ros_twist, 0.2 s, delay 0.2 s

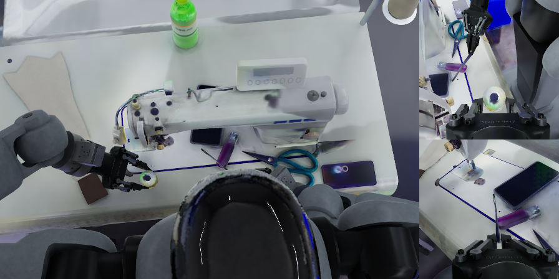R 211 -51 51, 45 49 -75, 64 -76 -12, 9. L 203 151 152, -15 -57 -80, -95 32 -5, 37. Camera -5 31 1259, 25 -3 -97, -10 -99 0

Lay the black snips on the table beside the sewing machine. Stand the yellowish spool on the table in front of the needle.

right_twist: {linear: {x: -0.016, y: 0.022, z: -0.006}, angular: {x: 0.02, y: 0.00, z: 0.14}}
right_gripper: {position: 0.000}
left_twist: {linear: {x: 0.005, y: 0.002, z: -0.057}, angular: {x: -0.03, y: 0.08, z: 0.08}}
left_gripper: {position: 0.000}
